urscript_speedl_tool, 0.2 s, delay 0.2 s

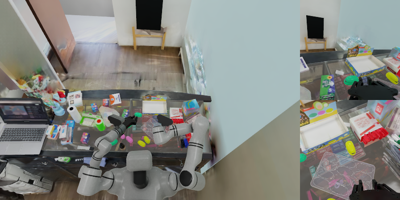R 117 1089 467, 15 92 37, 90 2 -43, 30. L -79 1063 585, 49 44 76, 87 -19 -45, 19. Camera 1156, 2 82 57, 100 -3 0

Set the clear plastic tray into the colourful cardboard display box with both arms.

speedl(in_tool([-0.022, 0.006, -0.002, -0.05, -0.03, 0.15]), a=5) # right
rq_move(131) # right
speedl(in_tool([-0.023, 0.026, 0.017, -0.08, -0.12, 0.11]), a=5) # left
rq_move(183) # left
